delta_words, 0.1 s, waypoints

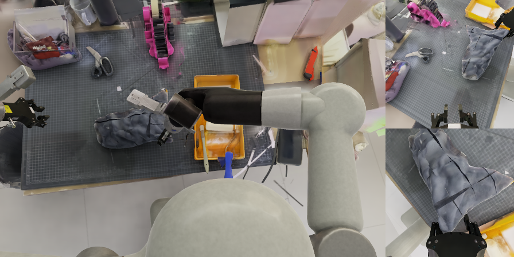R -88 970 244, -25 97 3, 50 10 86, 50. L -447 871 280, 36 90 24, 55 0 -84, 24. Camera 1066, 0 97 26, 100 0 0

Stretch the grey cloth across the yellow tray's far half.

R left 3 up 16 ccw 1 tipleft 1 close 39 L down 1 tipaway 0 open 1
